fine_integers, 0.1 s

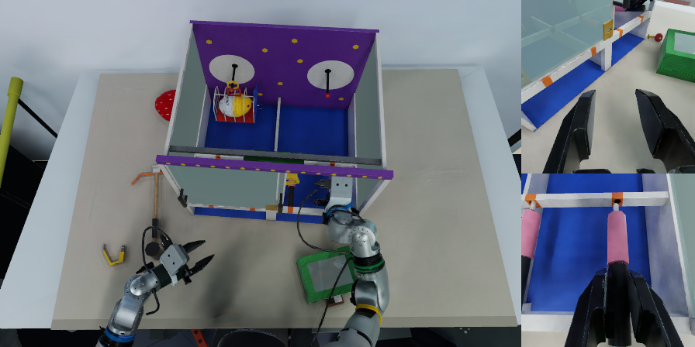R 399 -193 115, 69 -7 -72, -9 -100 1, 16. L 258 130 149, 54 -77 -35, -82 -57 0, 37. Camera 75 -10 1044, 39 1 -92, -2 -100 -1
39882,-19290,11481,28737,-1284,11490,1557,25774,13029,14908,19688,-10228,13672,3661

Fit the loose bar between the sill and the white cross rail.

40083,-19378,11039,28668,-1291,11722,0,25784,13042,14905,19688,-10213,13675,3518
